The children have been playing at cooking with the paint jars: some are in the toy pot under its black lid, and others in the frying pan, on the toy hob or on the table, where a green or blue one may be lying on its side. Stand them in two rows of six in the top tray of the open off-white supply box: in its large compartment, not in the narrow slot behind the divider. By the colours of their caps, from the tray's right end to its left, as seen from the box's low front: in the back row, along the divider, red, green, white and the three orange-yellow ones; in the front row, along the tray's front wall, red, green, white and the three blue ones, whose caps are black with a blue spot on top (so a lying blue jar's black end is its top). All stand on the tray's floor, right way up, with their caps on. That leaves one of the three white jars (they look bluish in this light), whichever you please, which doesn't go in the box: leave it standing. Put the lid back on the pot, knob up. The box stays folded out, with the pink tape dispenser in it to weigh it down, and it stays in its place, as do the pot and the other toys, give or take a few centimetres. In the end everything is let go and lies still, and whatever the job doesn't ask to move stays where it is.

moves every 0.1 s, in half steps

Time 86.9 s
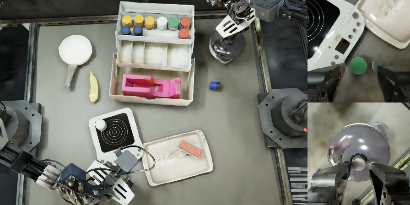C573 R571713373500600499421499439025 L480727259524593528422501563049

L503500499501498498471
L503500499501498498471
R500500500500500500517 L501500498500498500482
R500502500500500500517 L499500497500498500488
R500502500500500500513 L501500498500500500488
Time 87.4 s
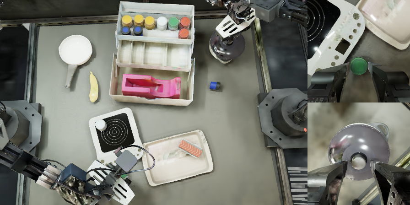C573 R571713373499600499421499439040 L480727259524593529422501562032

L499500497500500500488
L506482494497500498490
L512464489496500495490
R497482505503502502500 L513432494496500495490
R492464509505504503500 L513404499497502493490
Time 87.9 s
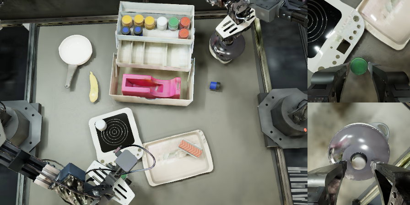C573 R571713373500600498421499439041 L481722259524593529421501561032

R490448501502518504500 L519380529499502494490
R489436495502530504500 L523370556
R488450482498548503500 L537366599
R486468471495560504500 L545364627500498493490
R481482463492568504500 L550368644502498494490
